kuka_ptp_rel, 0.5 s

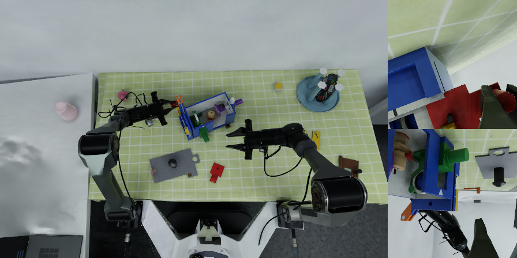R joints 7 89 -39 75 62 47, 243 -85 151, 8 87 -49, -100 6 -5, 33. L joints 2 118 -60 -95 52 -19, 433 142 72, 46 -76 -47, 88 31 36, 16. Camera -4 -1 999, 33 5 -94, 0 -100 -6

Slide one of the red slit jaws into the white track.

R: GRIP(33.1)
L: PTP_REL {A1 0.01, A2 -0.09, A3 0.30, A4 -0.57, A5 -0.34, A6 0.31}
L: GRIP(1.6)
